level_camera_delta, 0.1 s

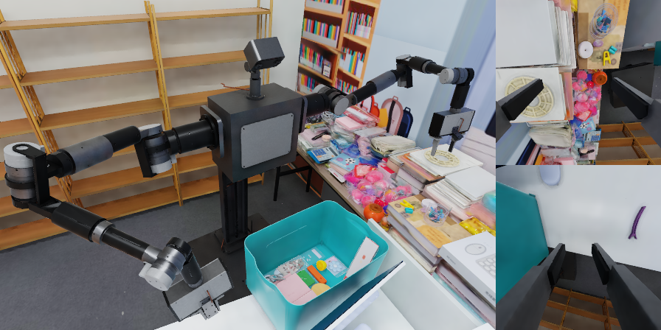R -99 775 438, 15 98 10, -85 18 -50, 31. L 767 618 1004, 3 100 -9, -95 0 -32, 82. Base. Camera 997, 0 56 83, 100 0 0

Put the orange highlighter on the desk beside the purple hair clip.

R539466524500500500501 L500500500500500500501
